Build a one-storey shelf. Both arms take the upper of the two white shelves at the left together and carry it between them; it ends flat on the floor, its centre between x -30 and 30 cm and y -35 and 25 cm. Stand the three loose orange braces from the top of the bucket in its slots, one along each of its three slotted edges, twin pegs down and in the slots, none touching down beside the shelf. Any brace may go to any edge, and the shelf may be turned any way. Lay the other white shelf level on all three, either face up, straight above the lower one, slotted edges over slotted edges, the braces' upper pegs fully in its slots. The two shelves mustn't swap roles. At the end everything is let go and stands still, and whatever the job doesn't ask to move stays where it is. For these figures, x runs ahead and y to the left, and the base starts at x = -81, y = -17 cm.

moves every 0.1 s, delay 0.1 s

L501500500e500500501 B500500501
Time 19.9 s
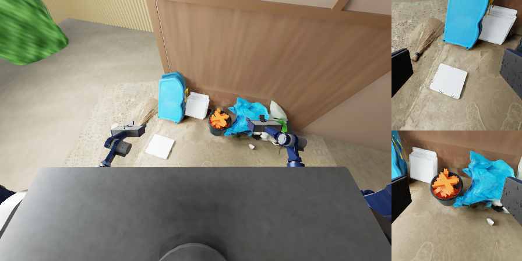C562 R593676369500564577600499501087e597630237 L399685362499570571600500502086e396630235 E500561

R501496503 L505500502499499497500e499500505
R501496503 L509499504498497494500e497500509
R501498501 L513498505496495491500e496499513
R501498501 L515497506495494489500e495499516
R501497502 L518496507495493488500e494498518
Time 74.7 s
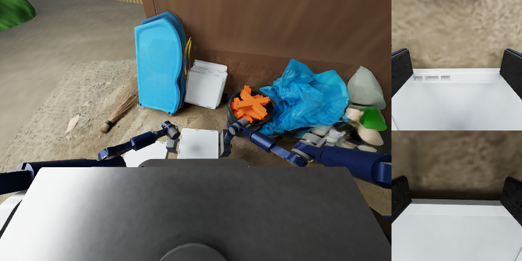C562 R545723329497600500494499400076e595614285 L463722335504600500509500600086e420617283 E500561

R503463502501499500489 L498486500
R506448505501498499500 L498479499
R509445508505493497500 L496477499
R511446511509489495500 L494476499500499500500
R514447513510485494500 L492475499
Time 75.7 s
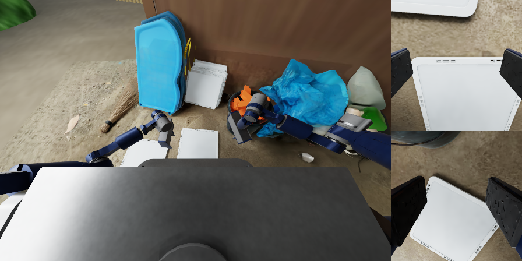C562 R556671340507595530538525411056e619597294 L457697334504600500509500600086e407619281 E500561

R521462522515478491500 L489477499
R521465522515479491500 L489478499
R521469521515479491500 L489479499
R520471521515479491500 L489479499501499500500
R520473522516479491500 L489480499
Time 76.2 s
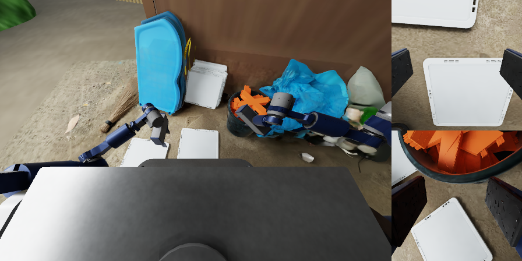C562 R566652352503581558575537445056e635583293 L452685333504600500508500600086e402619281 E500561

R521475522516479491500 L489481499
R521478521515479491500 L489481499
R521480521514479491500 L489481499
R520484520514480492500 L490483499
R519486520514481492500 L490485500
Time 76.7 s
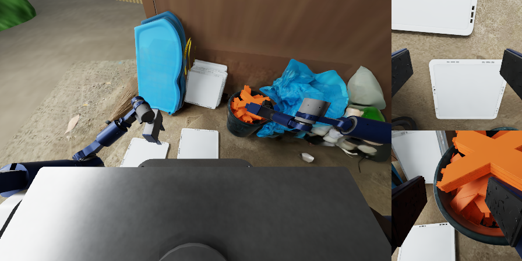C562 R576639364485562577594532492056e652570282 L446674333504600500508499600086e398618282 E500561

R518490519513482492500 L491486500
R517492518512482493500 L491486499
R515495517512482493500 L491487499
R515497518513483493500 L492487499
R513502517512483493500 L492488499
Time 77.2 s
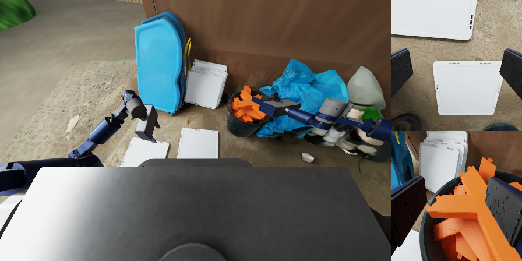C562 R584634374463545582593516533056e660563271 L441666332504600500508500600086e395616283 E500561

R512506516511483492500 L492489500
R509513515508487494500 L494491500
R506520513506492496500 L495493500
R502519508503496498500 L497497500
R499516505 L499499500500500499500
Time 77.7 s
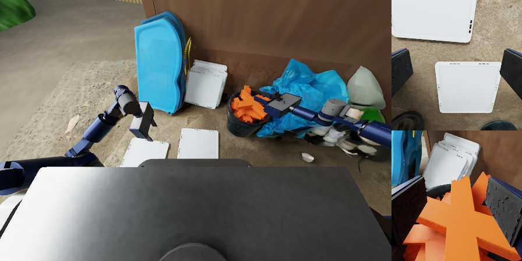C562 R589638382449536578584499555056e660571269 L438661332504600500508500600086e393615284 E500561

R499509502
R500502500
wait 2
B498497500
B495494499
B491491499
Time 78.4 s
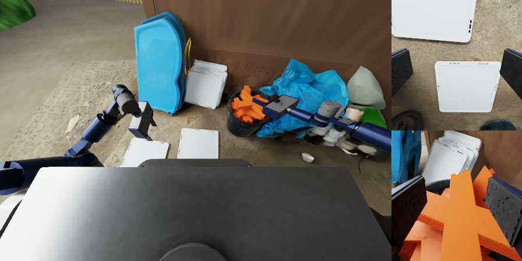C562 R589642383448537578583499556056e659575269 L438660332505600500507499600086e393615284 E500561

B489489499
B488489498
B487488498
B487489498
B490492499
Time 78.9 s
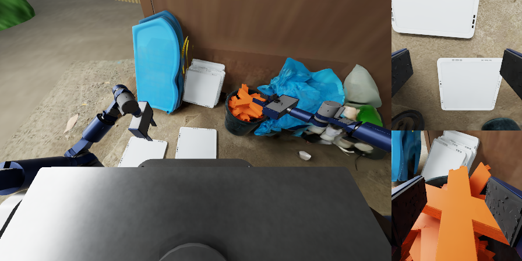C562 R592641382449537578583499555056e661573268 L440659332505600500508499600086e395614285 E500561

B494495499
hold
hold
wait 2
R500504499
R501508498500500501500
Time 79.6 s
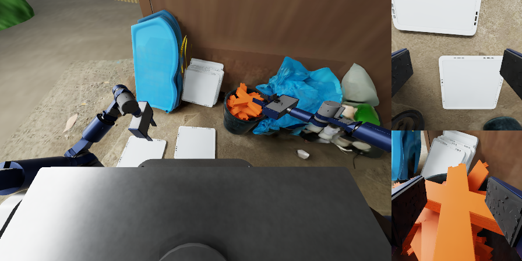C562 R592644380449536578584499555056e660577266 L440662331505600500508499600086e394617283 E500561

R501515498
R501521497500500502500
R500519497
R500518498
R499512499
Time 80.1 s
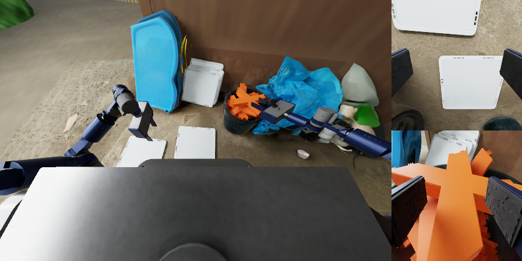C562 R592652379448535578583501555056e658584263 L440662331505600500508499600086e394617283 E500561

R499507499
R500504500
hold
hold
hold
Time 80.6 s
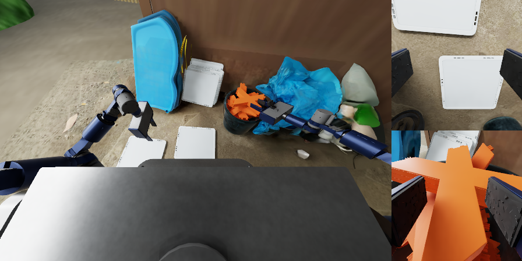C562 R592655379448535578584501555056e657587263 L440662331505600500508499600086e394617283 E500561

R500502500
R500503500
hold
hold
R500501500500500500460
R500500500500500500460
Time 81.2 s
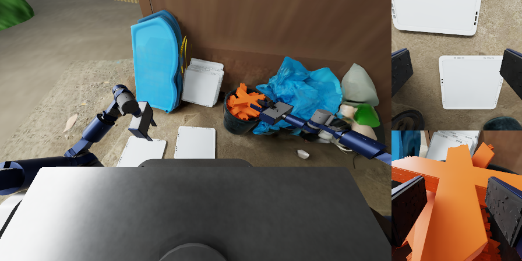C562 R592655379448535578584501555048e657588263 L440662331505600500508499600086e394617283 E500561

R500500500500500500460
R500501500500500500460
R500501500500500500460
R500497500
R500494500
R500487500
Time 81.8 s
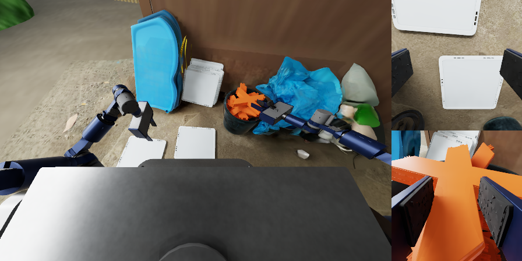C562 R592654379448535578584501555041e657587263 L440662331505600500508499600086e394617283 E500561

R500481500
R501478500
R501476500
R500481501
R500487501
